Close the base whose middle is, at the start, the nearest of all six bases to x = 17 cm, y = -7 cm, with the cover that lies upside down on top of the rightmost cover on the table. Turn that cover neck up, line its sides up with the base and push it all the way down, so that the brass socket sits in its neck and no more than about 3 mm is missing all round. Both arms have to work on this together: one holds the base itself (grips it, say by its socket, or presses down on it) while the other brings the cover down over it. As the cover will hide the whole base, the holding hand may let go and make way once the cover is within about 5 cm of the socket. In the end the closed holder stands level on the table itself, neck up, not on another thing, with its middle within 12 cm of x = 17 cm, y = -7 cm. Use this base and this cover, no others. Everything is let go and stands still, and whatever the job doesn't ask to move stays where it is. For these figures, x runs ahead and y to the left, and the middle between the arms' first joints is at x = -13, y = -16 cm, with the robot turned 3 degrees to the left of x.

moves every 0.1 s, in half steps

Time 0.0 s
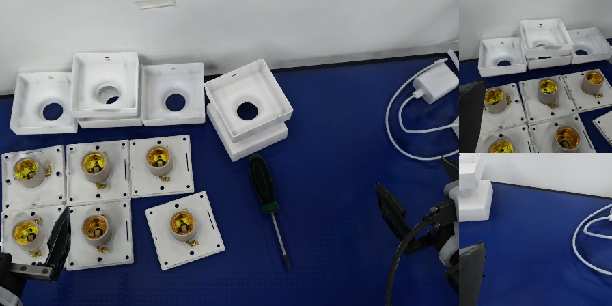C568 R550655308463532587592502539080e559647223 L445639293514530594599497486080e458651224

R491498505494500497494
R484496512489498494494
R467490524477496489481
R455488532468496486484
R443496537464496483480
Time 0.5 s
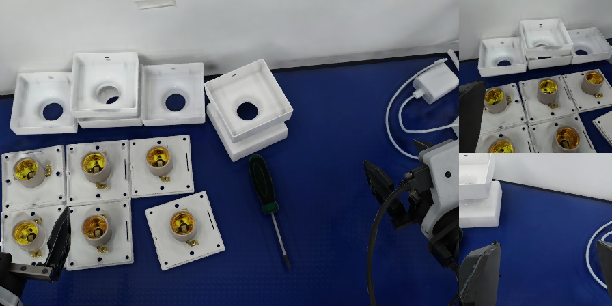C568 R544652313462541583591501542060e560647232 L445639293514530594599497486080e458651224

R441510534462498483487
R454516528468500486494
R456520530469500488492
R453518536472500486493
R444514543474500486500
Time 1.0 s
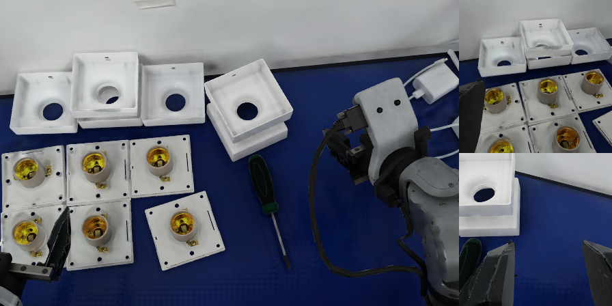C568 R529652323464562570590502544042e554641254 L445639293514530594599497486080e458651224

R465514523481500491500
R471514520483500492493
R468506524485500492493
R463502531485500492500
R472506525487500492500
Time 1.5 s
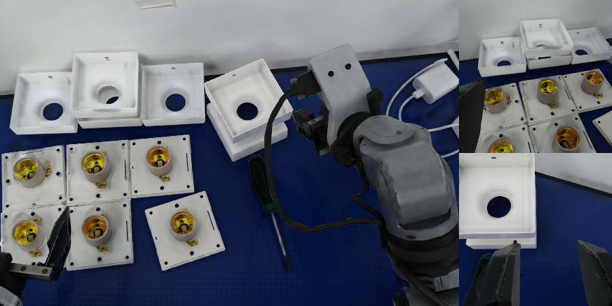C568 R521654328467572561589503545035e546634264 L445639293514530594599497486080e458651224

R479504519489500492500
R482498516495500495500
R484496514497500495500
R484494514496500497500
R484492516
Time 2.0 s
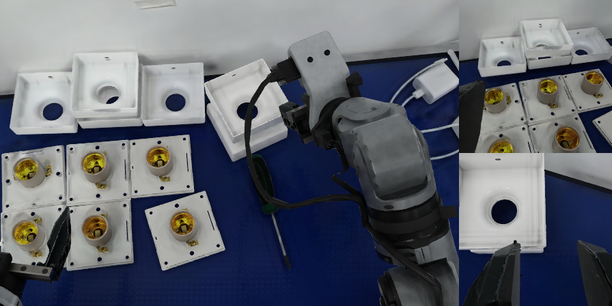C568 R517655331469577556589503545035e542630268 L445639293514530594599497486080e458651224

R484492516498498498500
R486490516499498496500
R488488515
R493490509
R495490505
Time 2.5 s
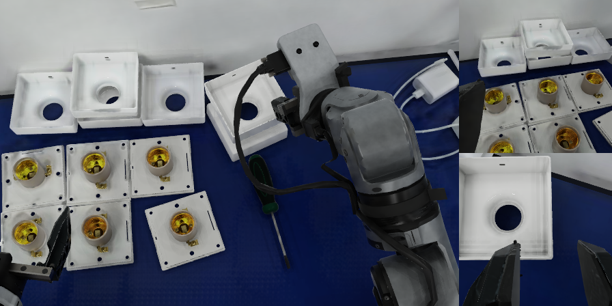C568 R515656332470579554589503545035e540627270 L445639293514530594599497486080e458651224

R495488505
R495486507
R495486507
R495490505
R498494502
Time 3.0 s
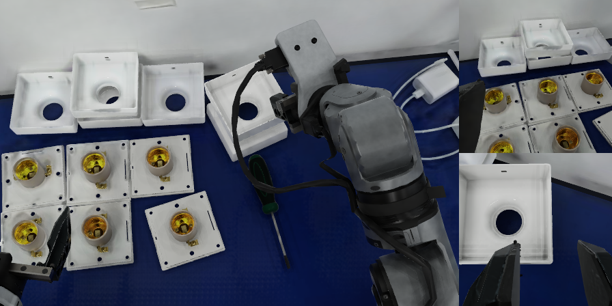C568 R515654333470578555589502545035e540627270 L445639293514530594599497486080e458651224

hold
hold
R497508510500500500495
R494520517500500500495
R488540529500502500493
R487550537500502502495
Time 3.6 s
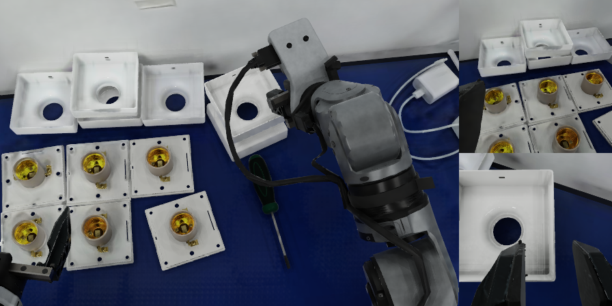C568 R513658336470578555589502546028e538625271 L445639293514530594599497486080e458651224

R489546535500502502495
R494540529
R496526516500500500475
R499514506500500500476
R500504500500500500489
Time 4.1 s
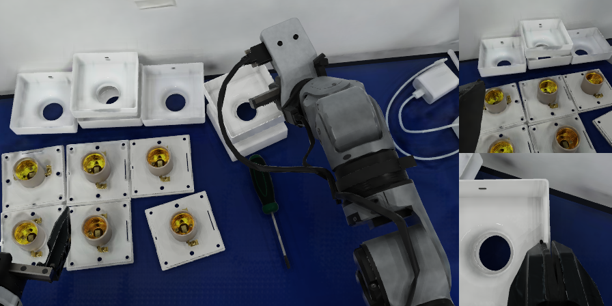C568 R512664341471578555589502545002e536621272 L445639293514530594599497486080e458651224

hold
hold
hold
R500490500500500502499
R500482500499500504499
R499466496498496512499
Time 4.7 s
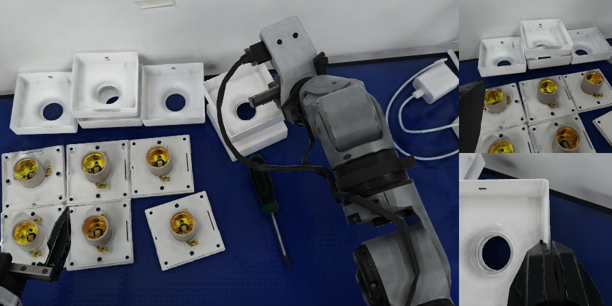C568 R511663340470578555589503545002e536622272 L445639293514530594599497486080e458651224

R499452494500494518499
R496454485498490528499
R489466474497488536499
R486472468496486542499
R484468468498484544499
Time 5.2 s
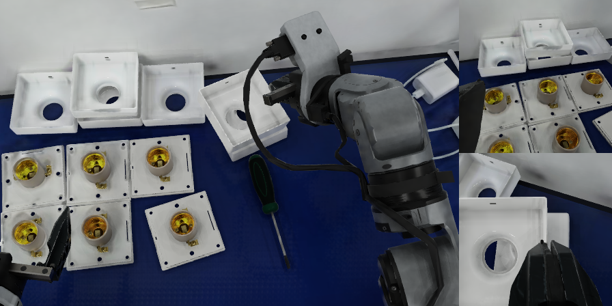C568 R511656337452571551584520551001e541625271 L445639293514530594599497486080e458651224

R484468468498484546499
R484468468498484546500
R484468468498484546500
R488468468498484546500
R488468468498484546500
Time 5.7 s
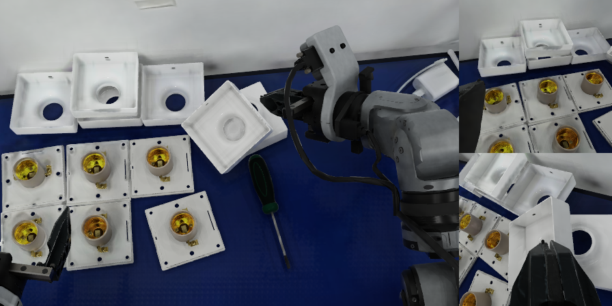C568 R507651330426552542566546559000e547630267 L445639293514530594599497486080e458651224

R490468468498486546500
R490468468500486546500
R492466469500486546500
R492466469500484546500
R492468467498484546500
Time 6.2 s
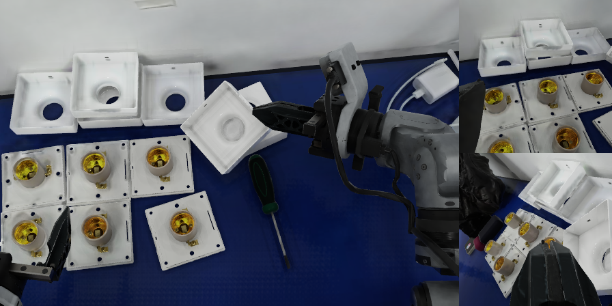C568 R504644322408523531538566565000e550634263 L445639293514530594599497486080e458651224

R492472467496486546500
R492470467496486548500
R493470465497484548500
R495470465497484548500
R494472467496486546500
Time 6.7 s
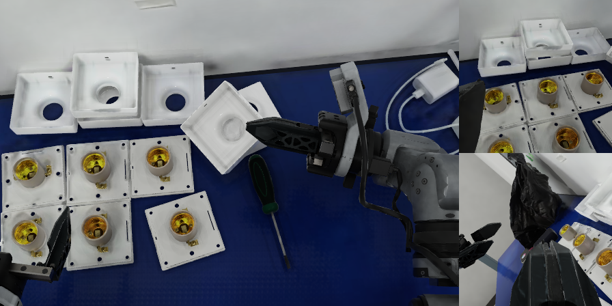C568 R502638314402492519507575566000e550637261 L445639293514530594599497486080e458651224

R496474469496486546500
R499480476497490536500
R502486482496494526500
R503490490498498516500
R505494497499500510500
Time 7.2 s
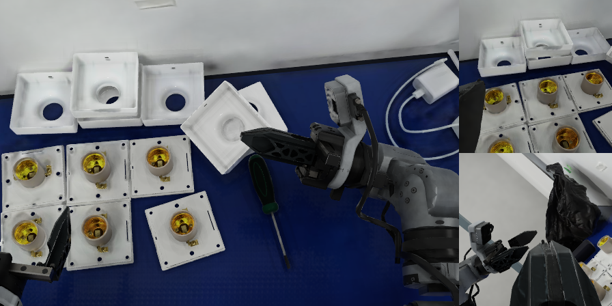C568 R500635310404474513489575565000e548638259 L445639293514530594599497486080e458651224

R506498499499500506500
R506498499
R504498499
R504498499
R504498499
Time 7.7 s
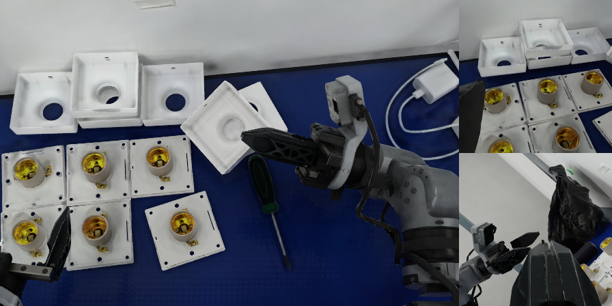C568 R501635310405472513487575565000e548638259 L445639293514530594599497486080e458651224

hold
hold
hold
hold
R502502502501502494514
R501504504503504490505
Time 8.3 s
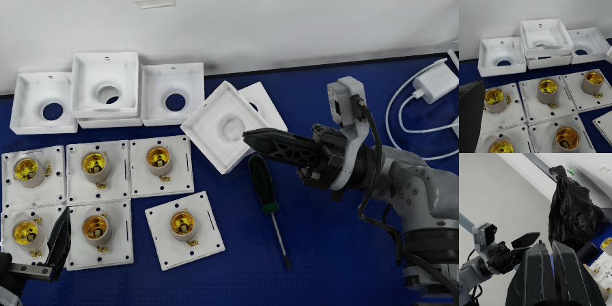C568 R501635310405473514488575565005e549639259 L445639293514530594599497486080e458651224

R501510506509510479500
R501516510514512470500
R503518510517514462507
R500520512518514458507
R501522510518516458506
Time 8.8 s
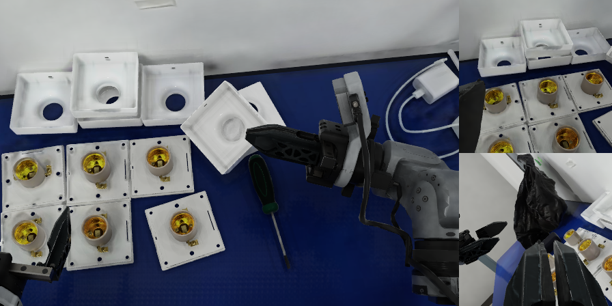C568 R502638312403493521511568573005e550640257 L445639293514530594599497486080e458651224

R500520512520516458500
R502520512520516458505
R502520512520516458500
R504522513518516458505
R504520513520516458500
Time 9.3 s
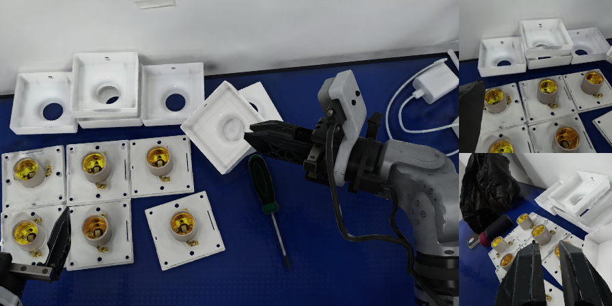C568 R502642315407518533538549578012e551641255 L445639293514530594599497486080e458651224

R504522515520516458500
R506522515520516458500
R506522515518518458505
R508520513518518458505
R508520513520518458506
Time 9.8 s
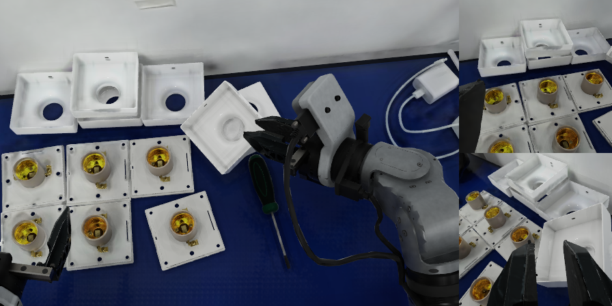C568 R503645317421538547558523578018e551641255 L445639293514530594599497486080e458651224

R506520513520518458500
R508520515520518458505
R508520515518518458500
R506516515520518458500
R506512515522518461500
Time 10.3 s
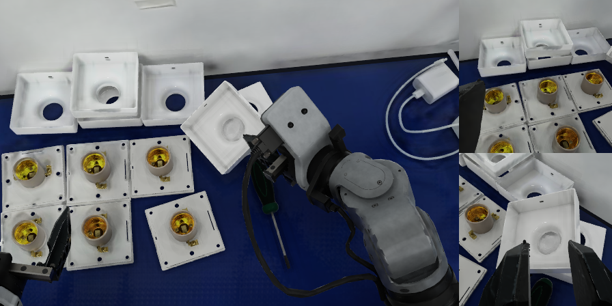C568 R504650319441553561569494572023e550641255 L445639293514530594599497486080e458651224

R506512515522516461505
R508510517519516462505
R506506513516512472500
R508508513516514472500
R510510514516516468500
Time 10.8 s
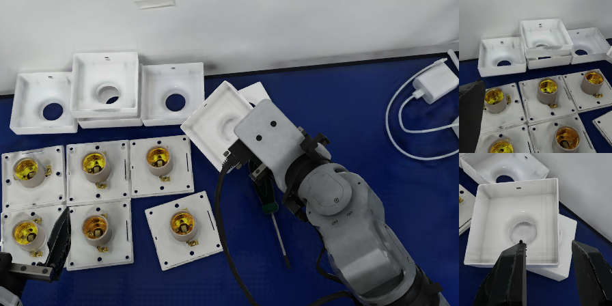C568 R505653321460557572570469564028e547641256 L445639293514530594599497486080e458651224

R509506511513512478500
R507500511510510483500
R507498511510510485500
R507498509508508489500
R505496507505504495500
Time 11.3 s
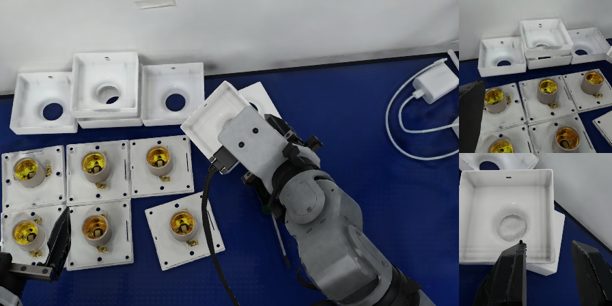C568 R505655322469557576569458559028e545641256 L445639293514530594599497486080e458651224

R505494507504504499500
R505494507504504499500
R505492507504504499500
R503494505
R502496502
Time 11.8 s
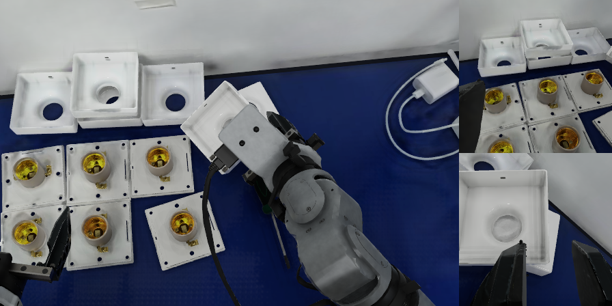C568 R506654323471557577569457558028e545641256 L445639293514530594599497486080e458651224

hold
hold
hold
R497506510502500500500
R494512517
R487522533504496503500
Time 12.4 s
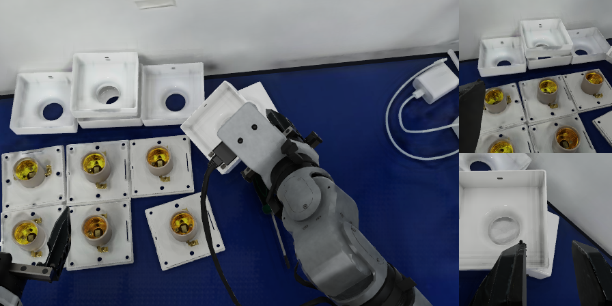C568 R505656325472556578569456557028e544641257 L445639293514530594599497486080e458651224

R484528540505496505500
R486522530503496505500
R486520526
R486516526502496502500
R489514519
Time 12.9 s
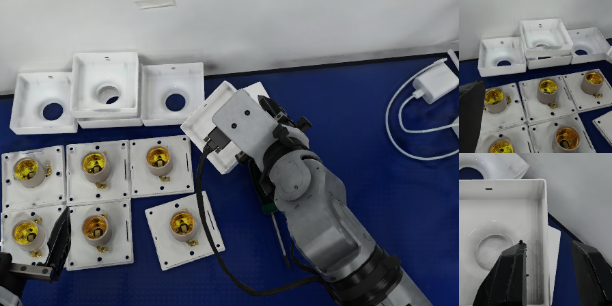C568 R504660331470554579569455557028e542640258 L445639293514530594599496486080e458651224

R490510513
R490506511
R491502507502498502472
R494500503502498502472
R494498499501498504486
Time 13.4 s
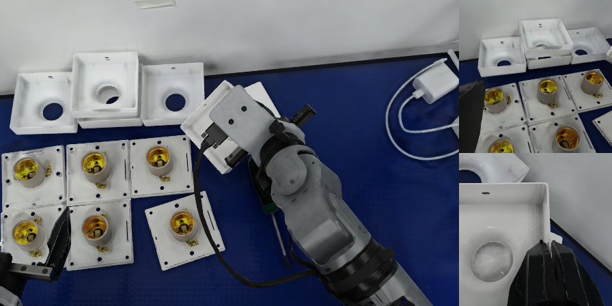C568 R503662334469553579569455557002e541639259 L445639293514530594599496486080e458651224

hold
R496500499
hold
R496496497
R498492498
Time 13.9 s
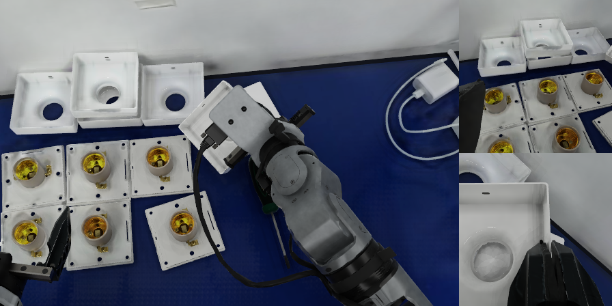C568 R502661334468552579569456557002e541639259 L445639293514530594599496486080e458651224

R497482495
R495476495
R497476495
R496478497
R498486500
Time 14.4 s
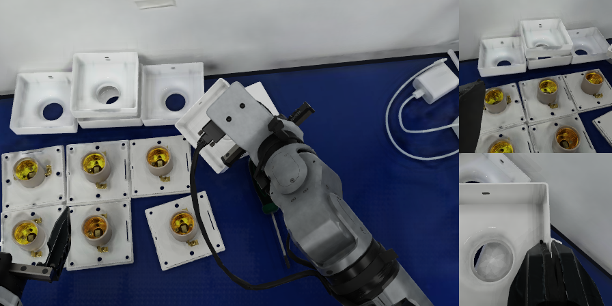C568 R501658332468553579570457557002e541639259 L445639293514530594599496486080e458651224

R500492502
R500494502
R500496502
R500496502
R500494502
R502496502
hold
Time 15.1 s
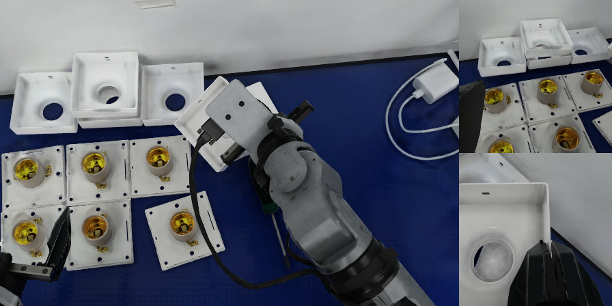C568 R501657333468553579569457558002e541638260 L445639293514530594599496486080e458651224

hold
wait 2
R500494498500498502499
R498488498497498506499
R499478492496494514499
R502474488493490523499
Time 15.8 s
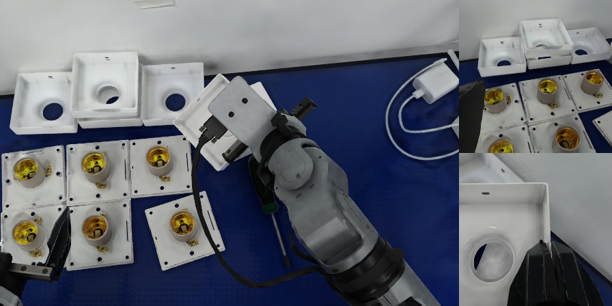C568 R501654332463552577569459560002e543638260 L445639293514530594599496486080e458651224

R502470482493484533499
R503476478491482537499
R501474476490480541499
R501472476490480543499
R504472474492480543499
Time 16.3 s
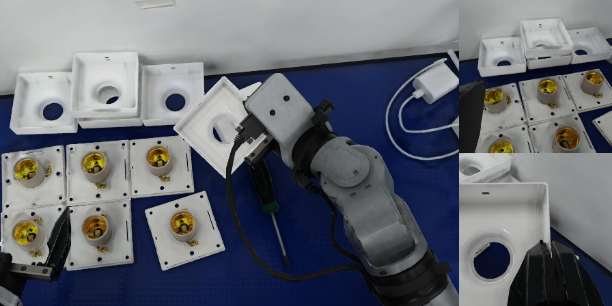C568 R502649327441544568568482571002e549640257 L445639293514530594599496486080e458651224

R504472474492480543499
R504470474492478543499
R505472475492478543499
R507474475490480543499
R509476475490482543499
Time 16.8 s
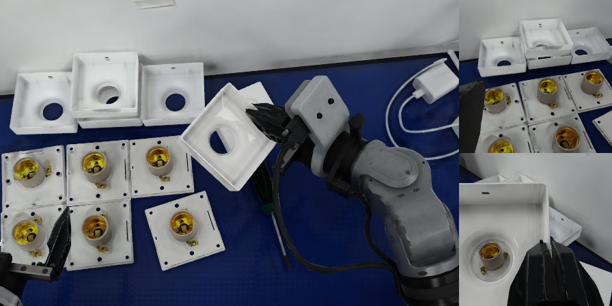C568 R503643322420526555558505582002e553642253 L445639293514530594599496486080e458651224

R509474475490480543499
R511474475490480543499
R511474475490480543499
R511476475488482543499
R511476475488480543499
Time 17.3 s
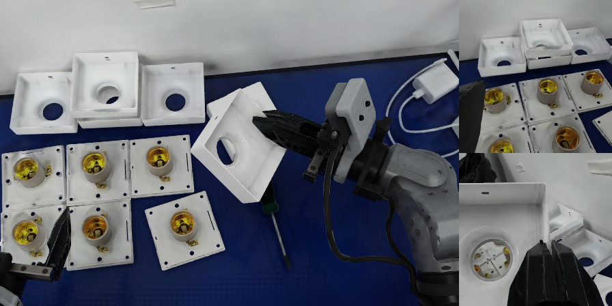C568 R504637317409504540540525588002e554643252 L445639293514530594599496486080e458651224

R510474473488480543499
R512474473490480545499
R512472473490480545499
R513476476488480545499
R511474475488480545499
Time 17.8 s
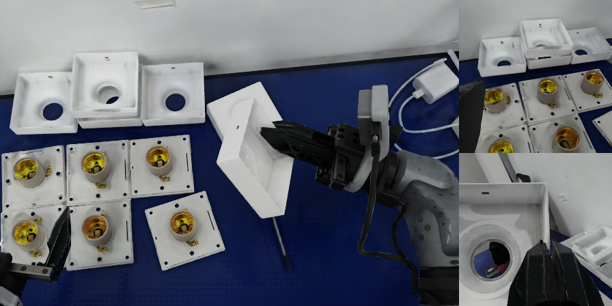C568 R506632311406479526516540590002e553643251 L445639293514530594599496486080e458651224

R511472475490482543499
R511472477490482541499
R511478481493486533499
R508484487495490525499
R507490493496496516499
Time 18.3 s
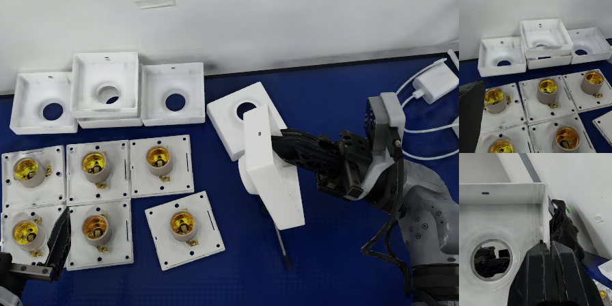C568 R507628307410460517497545589002e551643252 L445639293514530594599496486080e458651224

R505494497497498510499
R504496499497498508499
R504496499497498508499
R504498499497500506499
R504496499497500506499
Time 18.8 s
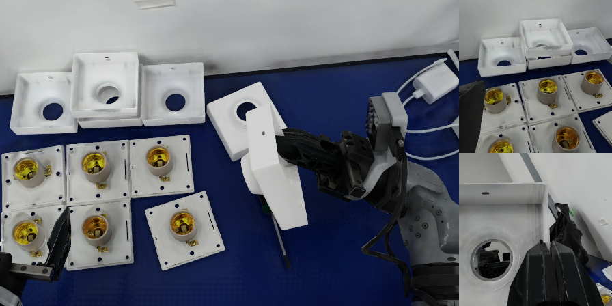C568 R508628307411457517495546589002e551643252 L445639293514530594599496486080e458651224

R502498500
hold
hold
hold
hold
L504500501e500500500
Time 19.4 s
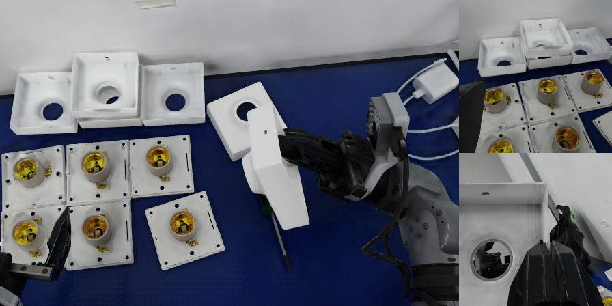C568 R508627307412456517494546588002e551643252 L445639293514530594599497486080e458651224

L516502504500508500500e500500498
L533504509500516498500e500500498
L553506511503526496500e501500496
L569508513503534494500e501500494
L585506512503540490500e499500494
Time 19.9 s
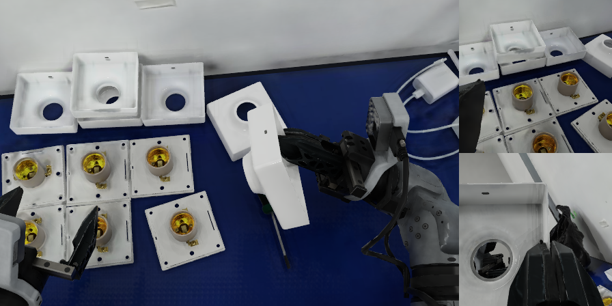C568 R508627307412456517494546588002e551643252 L455641295529528591596494471080e458651223

L602504508506546487500e499500494
L613502501507550481500e499500490
L620496494509554475500e501500490
L623488484508554469500e501500492
L621480474509552461500e501500490
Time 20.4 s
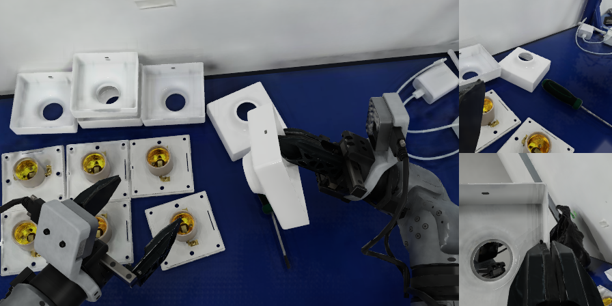C568 R508627307412456517494546588002e551643252 L479641294564516575576482438080e458652221

L618472466508550455500e500500488
L606462460505546446500e500500488
L592454458502540442500e501500490
L576450460497534435500e502500488
L559448466493528432500e502500488
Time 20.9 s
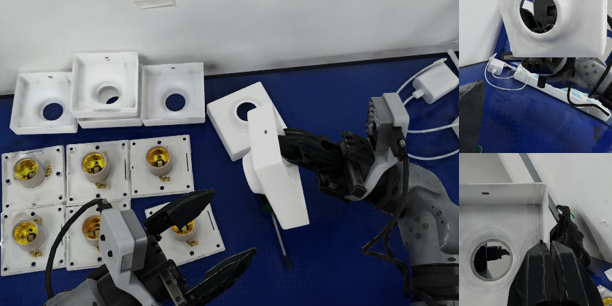C568 R508627307412456517494546588002e551643252 L499635287583488554546461420080e459652218

L540448473487522430500e502500488
L523454483481516429500e504500488
L509462491475510432500e502500488
L498472502470506435500e502500488
L488484511468502439500e502500488
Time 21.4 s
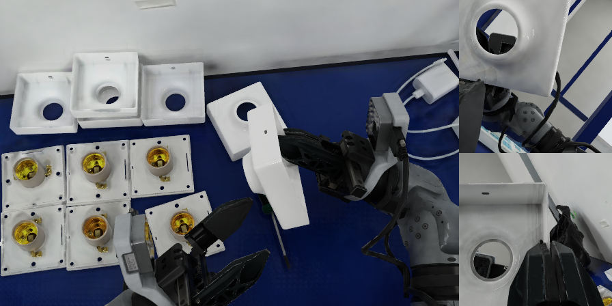C568 R508627307412456517494546588002e551643252 L505627284575456550512435425080e459652215

L484496516465498443500e503500490
L481508520464496451500e504500488
L481514522465494457500e503500490
L481518520469494463500e501500492
L486520516474496470500e501500494
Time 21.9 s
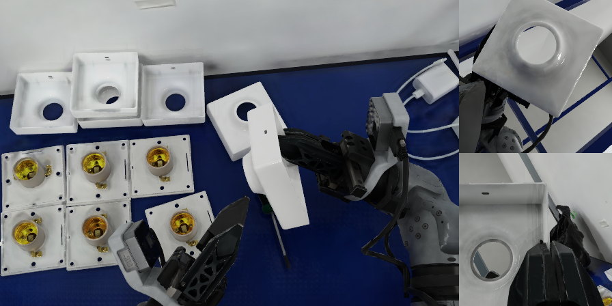C568 R508627307412456517494546588002e551643252 L501630288554448566487417446080e459651213

L488516513481496479500e501500496
L493510509488498486500e503500496
L495504503493498493500e502500498
hold
hold
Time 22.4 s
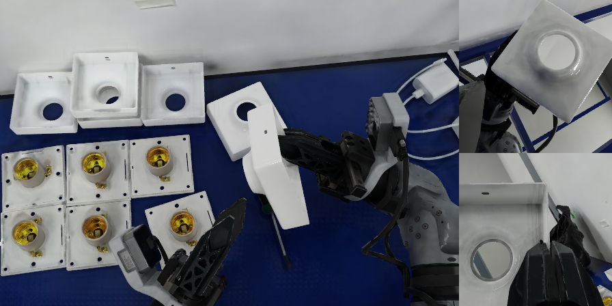C568 R508627307412456517494546588002e551643252 L500633290550451571483414452080e459651213

L498494500
L498494500
L498494500
L500496500
hold
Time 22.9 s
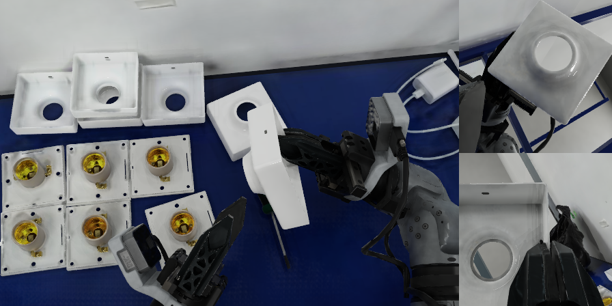C568 R508627307412456517494546588002e551643252 L500632290550450571482414452080e459651213

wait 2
L503492506500500500494
L508486515500500502494
L517474526499500504486
L521466535499500506488
L520468533499500504487
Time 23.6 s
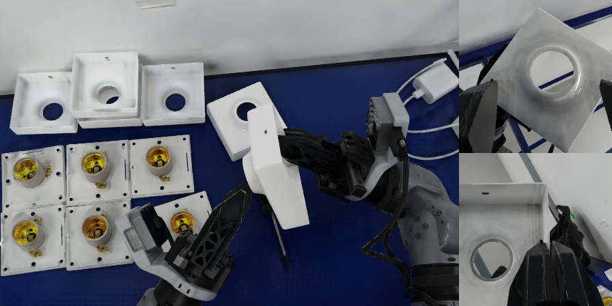C568 R508627307412456517494546588002e551643252 L503628295551451571484414452062e461652217

L518476529497500504492
L513486520498500502495
L510492514
L507496507500502500460e515502506
L506498503500502500460e514502502
